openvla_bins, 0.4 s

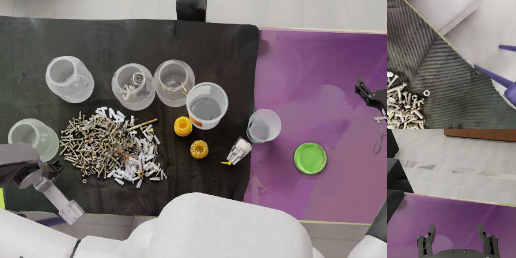R 431 -112 1088, -8 -72 69, 100 -9 2, 70. L -370 127 1239, -1 16 99, -72 68 -12, 8. Camera 1270, 0 -17 -99

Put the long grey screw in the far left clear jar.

128 128 128 128 128 128 255 127 126 128 128 129 127 32
